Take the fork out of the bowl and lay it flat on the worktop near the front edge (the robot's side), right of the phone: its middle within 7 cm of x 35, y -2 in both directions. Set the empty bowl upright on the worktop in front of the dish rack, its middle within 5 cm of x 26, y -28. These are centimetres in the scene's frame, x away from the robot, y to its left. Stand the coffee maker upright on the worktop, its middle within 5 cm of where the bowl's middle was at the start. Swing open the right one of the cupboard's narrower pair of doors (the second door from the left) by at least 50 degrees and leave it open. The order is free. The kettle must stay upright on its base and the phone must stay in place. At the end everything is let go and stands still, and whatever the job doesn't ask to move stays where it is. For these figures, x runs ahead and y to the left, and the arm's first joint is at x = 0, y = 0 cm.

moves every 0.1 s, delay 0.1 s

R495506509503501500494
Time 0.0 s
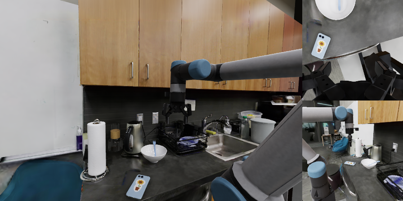C504 R532541401498600501599501517085

R491512518506501500494
R482525537512503501484
R474536552516504501484
R468547565520505501478
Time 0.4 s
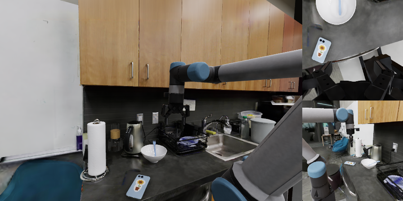C504 R529544407498600508599501515079

R463554572522505501479
R461560576522505501478
R461564577522505502480
R462567574520505502482
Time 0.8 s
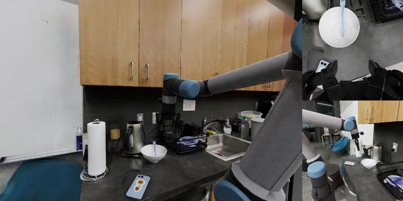C504 R520556425497596526599500511058

R463569572518504501485
R468565562514503501489
R473560552510502500492
R479551540507502500495
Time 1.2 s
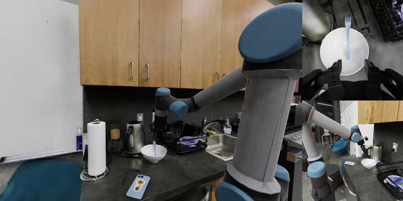C504 R511571442497592540600500508043

R484543530504501500500
R489533521
R492526515
R495517509
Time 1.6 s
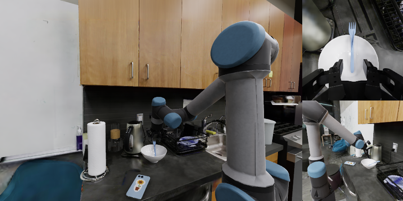C504 R507581449497590543600500507040

R497511505
R498507503
R499504501
R500503501
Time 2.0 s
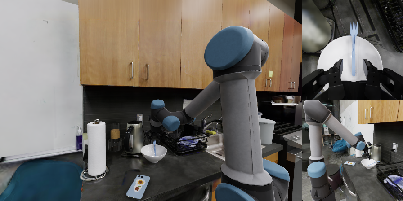C504 R506583450497590544600500507040

hold
hold
hold
hold
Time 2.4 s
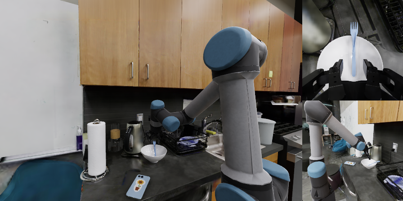C504 R506584451497590543600500507040

hold
R501510507
R501521515
R501534523500501500500
R501545528
R501545527
R501542524
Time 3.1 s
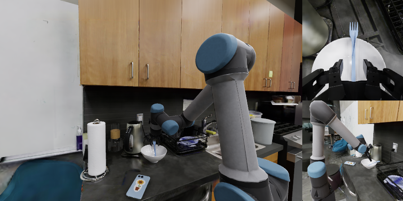C504 R506592456497590543600500507040

R500534519
R500527515
R500518510501500500460
R500511506501500500460
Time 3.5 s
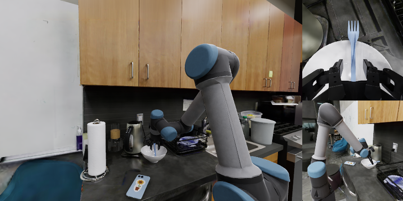C504 R506600460498590543600500507040

R500506503500500500460
R500503502
R501501501500500500472
R501500501500500500488
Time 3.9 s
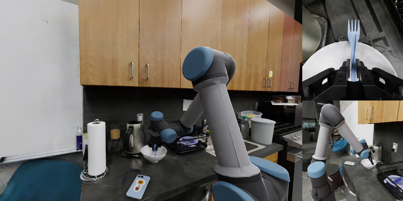C504 R506602461497590544600500507009

R501493500494500500491
R500486499487500500491
R500473497475500499491
R500460496465501499491
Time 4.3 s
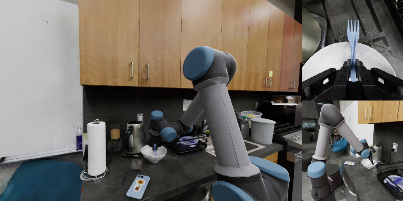C504 R506600461498593538600500507009

R500455496463501498491
R501453495463501498491
R501463495473500499491
R501473496482500500491
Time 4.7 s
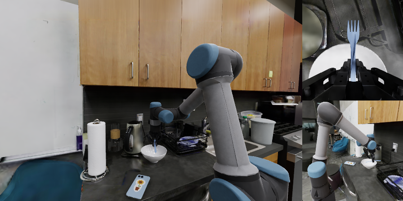C504 R506591461500600508600499506009

R500483497490500500491
R500490498495500500491
R500494499
R500496499
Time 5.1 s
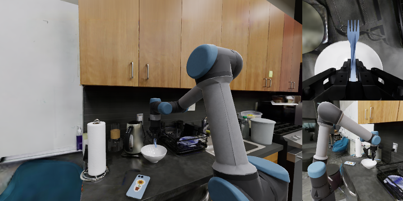C504 R507588460500600500600500506009

R500498499
hold
hold
hold
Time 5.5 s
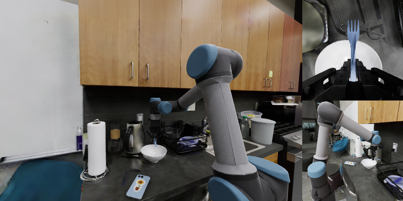C504 R507587460500600499600500506009

hold
hold
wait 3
R505499489
R510498479
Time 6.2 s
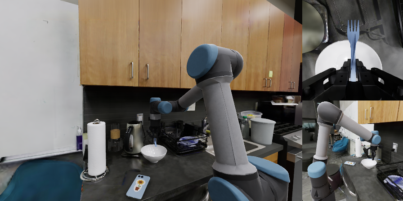C504 R507587460500600500600500506009

R520496459500504500491
R528494442500507500491
R537494425500515500491
R542494414500522500491
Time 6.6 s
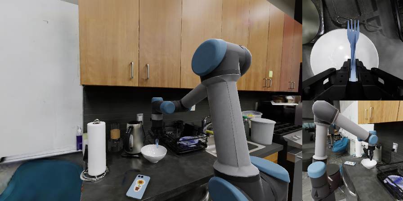C504 R512586450500600500600500503009

R545498409500533500491
R547502407500542500491
R543511414500549500491
R540518421500553500491
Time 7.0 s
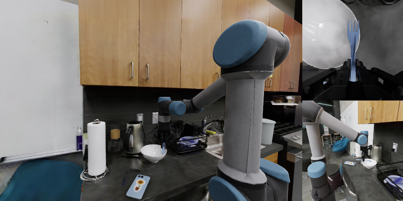C504 R523585428500600500597500475009

R532532436500548500491
R526544448500543500491
R519554464500531500491
R513560476500522500491
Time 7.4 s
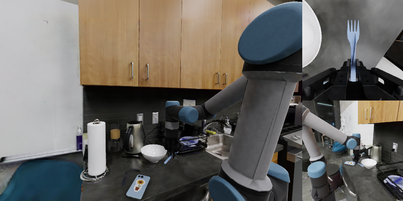C504 R530593413500600500580500440009

R508555486500513500491
R505550492500508500491
R503539496500504500491
R502531498
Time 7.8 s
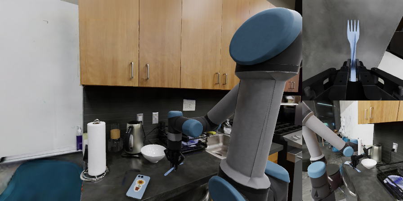C504 R532606410500600500573500432009

R501521499
R501513499
R501508500
R501504500
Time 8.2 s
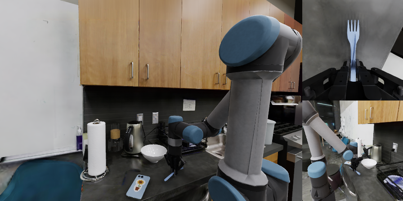C504 R532610409500600501573500431009

R501503500
hold
hold
hold
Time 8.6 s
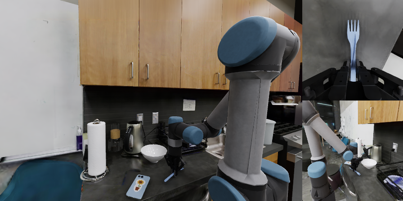C504 R532611409500600500572500431009

hold
hold
R500499500500500500524
R499499500500500500524
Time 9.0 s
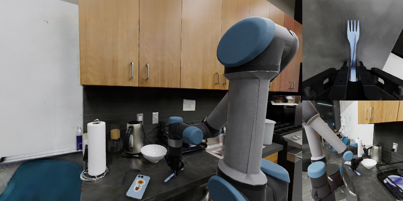C504 R533611409500600500572500431009

R499486501501499502525
R499474503502498504525
R497454514509492512522
R496439525515487520507
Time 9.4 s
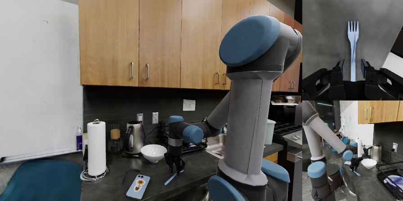C504 R532608410498600501573502432033

R493434542521482529511
R492435555526478534511
R492447562525479532510
R493459566522482528508
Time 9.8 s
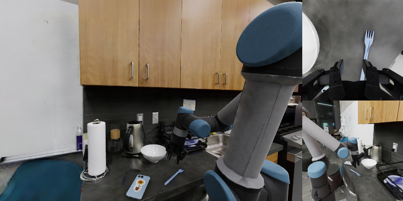C504 R530593420473595514578531446043

R495473559517487520500
R496484551511492513500
R497491536507495507500
R498495523504497504500
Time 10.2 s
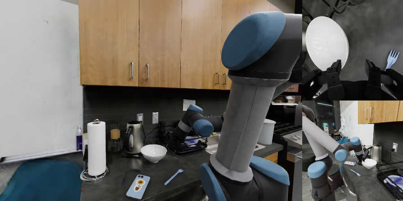C504 R529587433456587522576549459047

R499497514502499502500
R499498507
R500498504
R500498503
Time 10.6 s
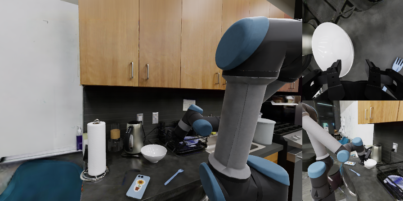C504 R529587436454586523576551460047

R500498502
hold
hold
hold
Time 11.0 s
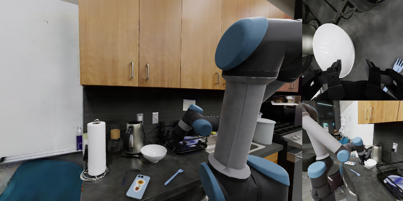C504 R529586437454586524576552460047

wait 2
R495510502
R489520505
R484531508
R480539509
R480539508
R481536507
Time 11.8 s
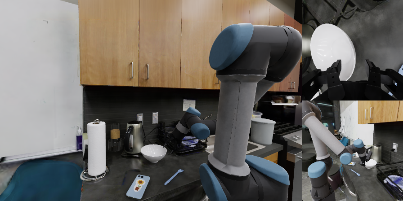C504 R525593440454586524576552460047

R485530505
R487524503
R491516502500499500460
R494510501500499500460
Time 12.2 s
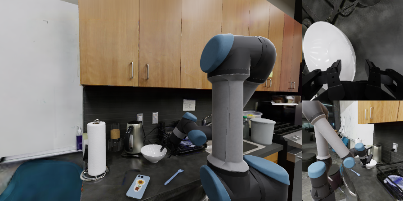C504 R522600441454586524576552460047

R496506500500499500460
R498503499
R498502499500500499466
R499501499500500500481
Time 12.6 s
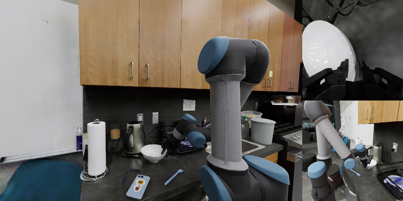C504 R521601441454586524576552461007

R499492498500500500493
R500483497500500500493
R501472496500500500493
R502463496
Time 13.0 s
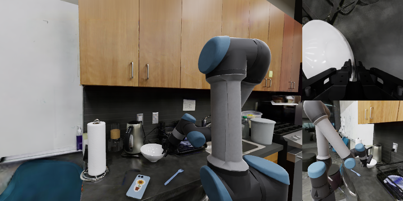C504 R521599441454586523576551461007

R501468497
R501476498
R501485499
R501491500
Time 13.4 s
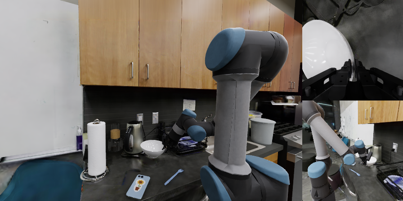C504 R521593440454586523576551461007

R501495500
R501497501
hold
hold
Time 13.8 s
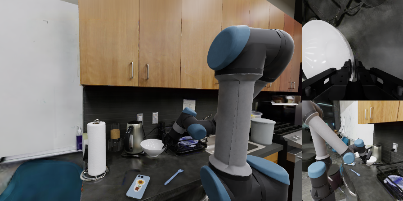C504 R521591440454586523576551461007

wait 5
R508500494
R516499489
R537498478
R554497469500498500493
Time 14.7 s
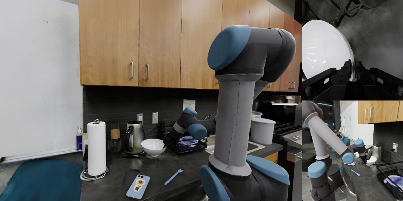C504 R524591439454586524576552461007

R571496465500497500494
R582496464500495500494
R583496469500494500494
R582497474500492500494
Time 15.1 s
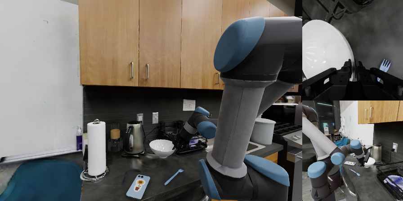C504 R542589432454586522578551463007

R578498482499491500494
R576498488499490501494
R575499496499489501494
R575498502500488501494
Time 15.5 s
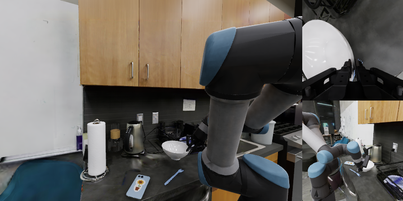C504 R561589429453586518580551469007

R574498510500486501494
R574499515500485501494
R573501520500485500494
R573503523500485500494
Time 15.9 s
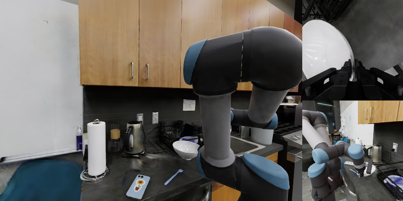C504 R579589432450586513583551478007

R574507527500485500494
R576510529500486500494
R570517527499488501494
R563523525499490501494
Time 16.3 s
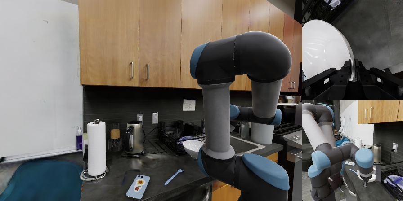C504 R597590439449586507585551489007

R547527519499493501494
R534529513499495500494
R521526508
R512523504
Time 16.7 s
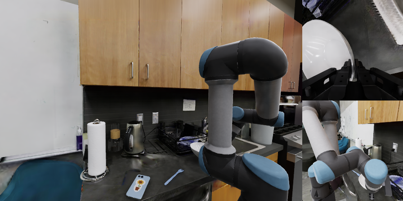C504 R608597444449586504585551493007

R506516502
R503511500
R501506499
R500504498
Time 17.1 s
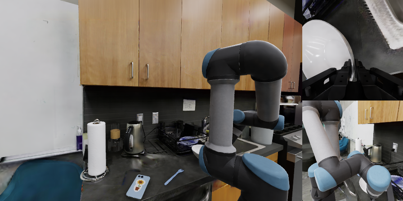C504 R609600445449586504586551494007

R499502498
R499502498
R498501498
R499501498
hold
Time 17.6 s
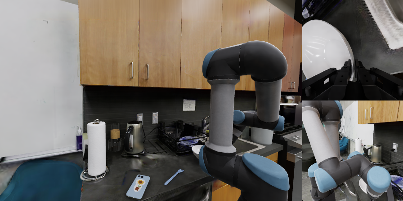C504 R609601444449586503586551494007

hold
hold
hold
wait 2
R500499501501500500534
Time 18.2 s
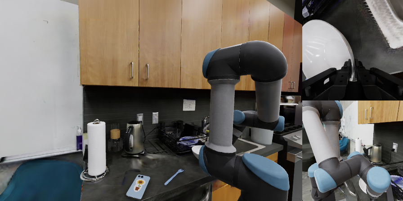C504 R609601444449586503586551494007

R500499501501500500534
R500499501501500500534
R500499501500501500534
R504488500501500500525
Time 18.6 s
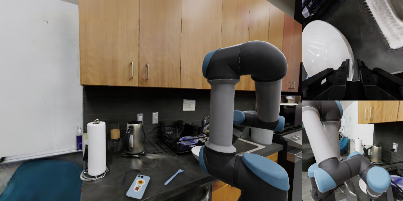C504 R609601444449586504586551494031

R508478499501500500510
R505458498504499499500
R501441498506499498500
R483426498511497496510
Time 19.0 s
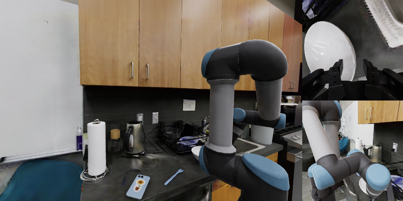C504 R610594444449586505586551495041

R467416498516496495509
R448414498520495493516
R433416498523494492516
R420423497524494492515
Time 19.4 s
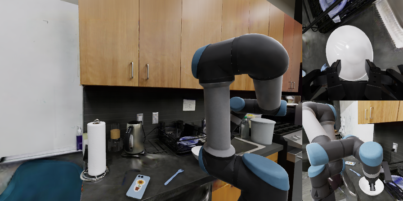C504 R602575444452587516588548504050

R410429496525493492513
R403438495526493492514
R398445495526493492512
R394452495526493492513
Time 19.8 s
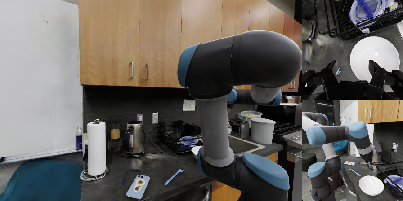C504 R581558443457585531590539518063

R391458495526493492512
R388464495525493492512
R386468496525494493510
R385473497524494494509
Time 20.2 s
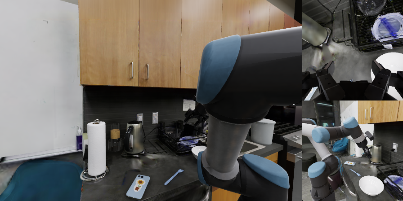C504 R555548442461580546591526531075

R383476499523494495508
R382480502521495495506
R381483504519495496505
R381487509518496496500
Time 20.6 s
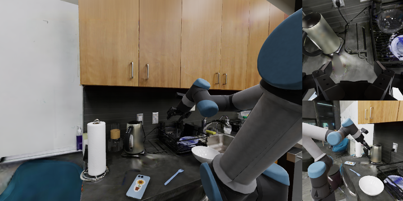C504 R528543442463572559591515539082

R381489512516496496500
R381493517515497497500
R382496521513497497500
R383500526511497497500
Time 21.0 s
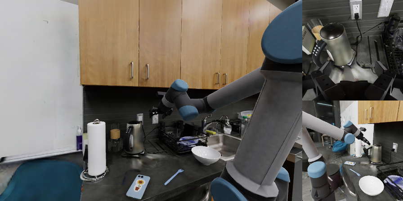C504 R501540446463565567590507543084

R385503530509498497500
R387507536508498498500
R389510541506499498500
R393514548505499499500
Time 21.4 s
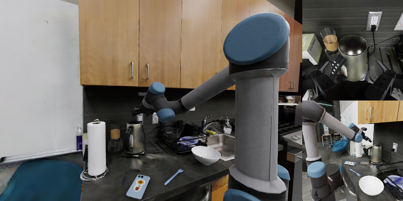C504 R474541453463561571589501545084

R396517554504499499500
R402521559
R408523563
R421523558
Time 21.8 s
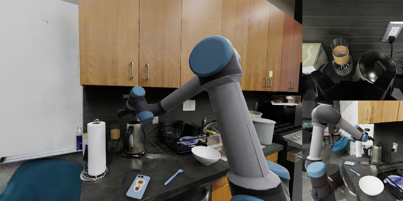C504 R450544467463559572589499546084

R433522553499500500500
R449519542
R460516534
R473512522
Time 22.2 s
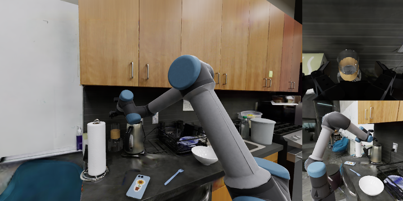C504 R435549479463559572589500546084

R483509513
R490506507
R495505503
R497504501
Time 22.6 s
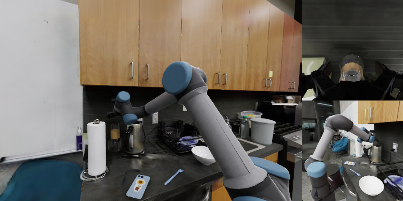C504 R431550482463559572589500546084

R498503500
R498503500
R498502499
hold
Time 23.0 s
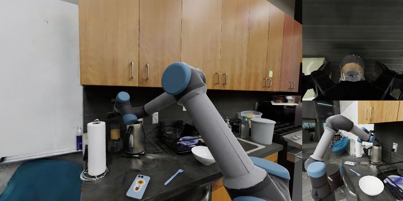C504 R430551482463559572589500546084

hold
hold
hold
hold
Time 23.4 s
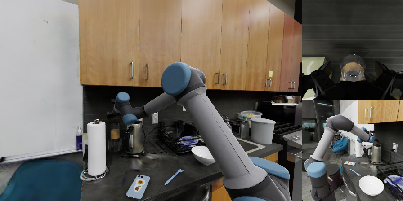C504 R430551482463559572589500546084

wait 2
R501504500495500498500
R501508499490500495500
R498523505486500493500
R495536512484500492500
R493543517487500494500
